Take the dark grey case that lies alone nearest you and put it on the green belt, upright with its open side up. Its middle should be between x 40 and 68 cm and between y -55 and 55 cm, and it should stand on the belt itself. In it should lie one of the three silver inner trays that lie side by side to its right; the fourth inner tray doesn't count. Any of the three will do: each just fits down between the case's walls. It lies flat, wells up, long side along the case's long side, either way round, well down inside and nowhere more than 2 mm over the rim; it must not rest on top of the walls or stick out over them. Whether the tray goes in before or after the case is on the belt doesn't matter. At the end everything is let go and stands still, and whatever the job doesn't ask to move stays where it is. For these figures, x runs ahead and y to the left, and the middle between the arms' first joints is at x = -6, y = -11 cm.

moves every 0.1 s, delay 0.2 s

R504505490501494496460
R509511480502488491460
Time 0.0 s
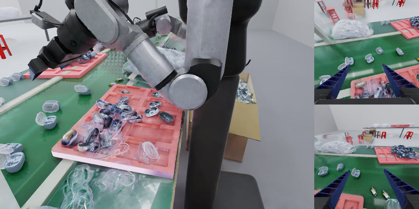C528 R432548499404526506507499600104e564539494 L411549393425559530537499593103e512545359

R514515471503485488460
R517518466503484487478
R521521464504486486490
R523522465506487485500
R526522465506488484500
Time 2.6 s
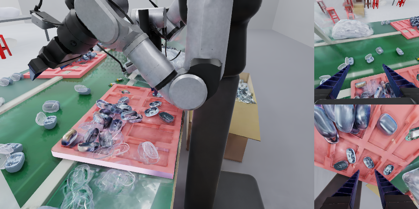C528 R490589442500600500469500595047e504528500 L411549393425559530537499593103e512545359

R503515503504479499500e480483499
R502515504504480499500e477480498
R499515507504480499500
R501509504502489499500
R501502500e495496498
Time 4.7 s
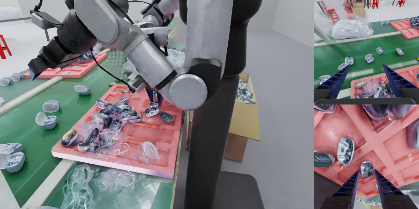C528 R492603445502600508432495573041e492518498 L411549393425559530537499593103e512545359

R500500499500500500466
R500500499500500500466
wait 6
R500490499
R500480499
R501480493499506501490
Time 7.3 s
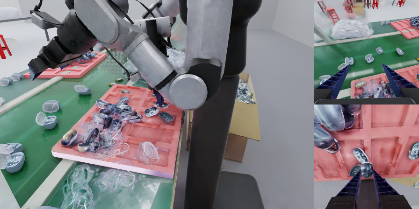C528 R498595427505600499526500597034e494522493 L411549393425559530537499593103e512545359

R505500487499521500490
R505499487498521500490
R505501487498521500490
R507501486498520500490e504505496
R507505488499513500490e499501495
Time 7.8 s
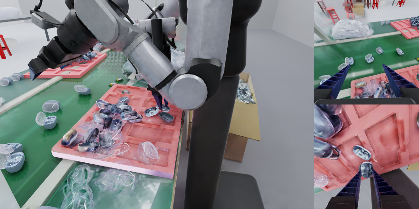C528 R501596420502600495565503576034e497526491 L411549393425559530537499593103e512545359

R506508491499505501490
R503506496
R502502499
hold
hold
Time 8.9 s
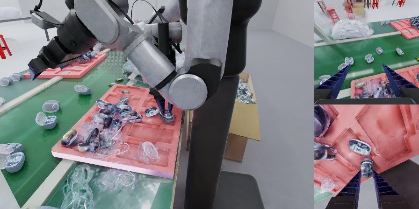C528 R503599416501600493574504567034e499527489 L411549393425559530537499593103e512545359

R498503502501500500518
R499501502501500500518
R500500501500500500515
hold
hold
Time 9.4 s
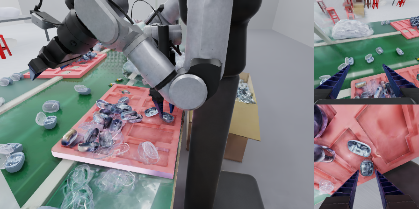C528 R503600416501600493574504567051e497526489 L411549393425559530537499593103e512545359

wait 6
R500502499
R499504499
R499505499
R500504499
R500502499500500500460
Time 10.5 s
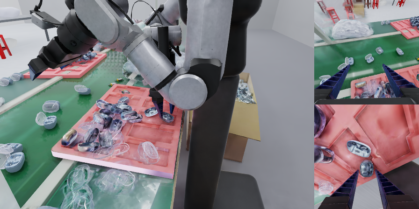C528 R503601416501600493574504567051e498526489 L411549393425559530537499593103e512545359

R500501499500500500460
R500500499500500500461
R500500499500500500461
R500500499500500500461
hold
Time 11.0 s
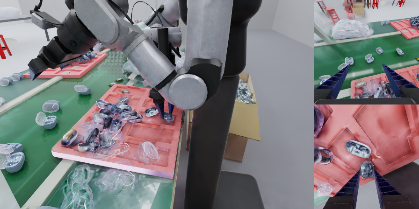C528 R503602416501600493574504567040e497526489 L411549393425559530537499593103e512545359

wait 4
R498490500
R497480501
R487474508500499501490
R479473517500498501490
R466481529500495502490
R457489538501493502490
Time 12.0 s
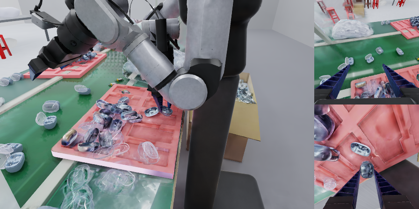C528 R499593420502600494573503568040e495522493 L411549393425559530537499593103e512545359

R452493544502493502490
R451494544501493502490
R450496545502492502490
R450497545502490503490
R450498545502489503490
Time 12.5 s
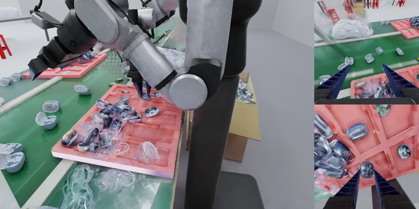C528 R478590440500600496562503578040e492512506 L411549393425559530537499593103e512545359

R450499546503489503490
R450499546502489503490
R451499546502489503490e500493505
R450500547503490503490e498496500
R451501546502490503490
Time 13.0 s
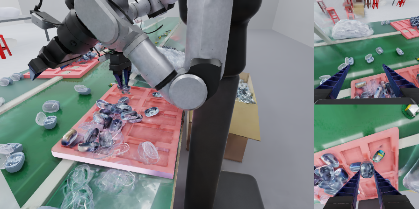C528 R451589465495600499539503592040e491502513 L411549393425559530537499593103e512545359

R453502542502490503490
R456504541502490502490
R466513531501494501490
R473521524501499501490
R485521513
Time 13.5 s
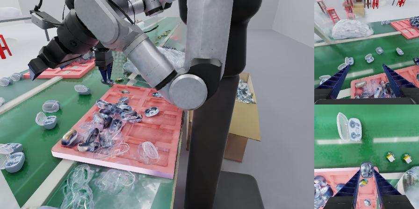C528 R428593487491600502520500598040e488501508 L411549393425559530537499593103e512545359

R491517510
R495509505
R498502501
R498499499
R498499498
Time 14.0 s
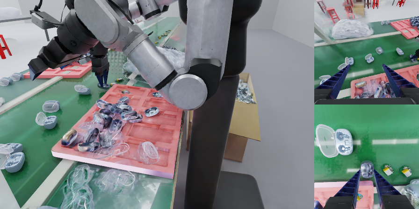C528 R424600491492600502520499598040e485504501 L411549393425559530537499593103e512545359

R498499499
R499499499
R499499499
R499499499
hold
hold
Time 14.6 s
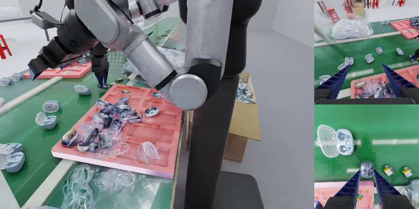C528 R424600491491600502519500598040e485504500 L411549393425559530537499593103e512545359

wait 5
R499502500
R499505500
R500504499
R501504499
R501505499
R501505499
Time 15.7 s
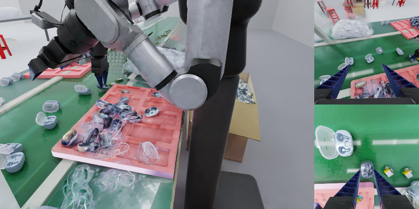C528 R423601491491600502520500598040e484504499 L411549393425559530537499593103e512545359

R501505499
R500500500
hold
hold
hold
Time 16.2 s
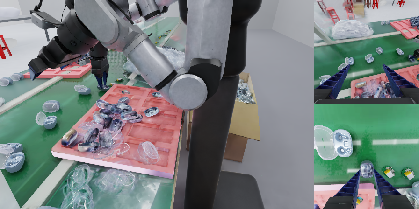C528 R423602491491600502520500598040e484505498 L411549393425559530537499593103e512545359

R500500500500500500517
R500500500500500500517
R500500500500500500514
hold
hold
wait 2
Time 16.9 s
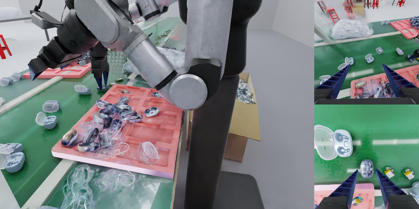C528 R423602491491600502520500598056e485504500 L411549393425559530537499593103e512545359

R501492500
R502483500
R502474500
R502469498
R501473497
R500479498
R500489499
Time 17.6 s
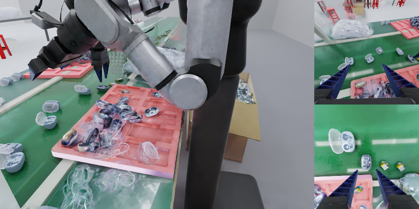C528 R425592491491600502520500598056e486500506 L411549393425559530537499593103e512545359

R499496500
hold
hold
hold
hold
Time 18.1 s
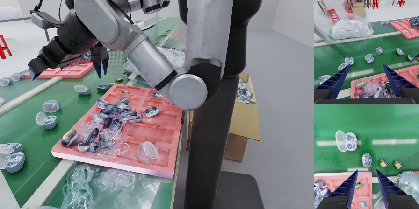C528 R425588491491600502520500598056e486498508 L411549393425559530537499593103e512545359

hold
hold
hold
hold
hold
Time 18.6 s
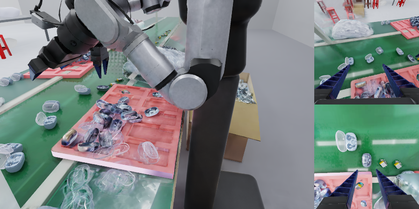C528 R425587491491600502520500598056e486498508 L411549393425559530537499593103e512545359

hold
hold
hold
hold
hold
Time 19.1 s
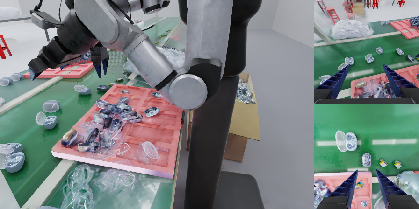C528 R425587491491600502520500598056e486498508 L411549393425559530537499593103e512545359

done
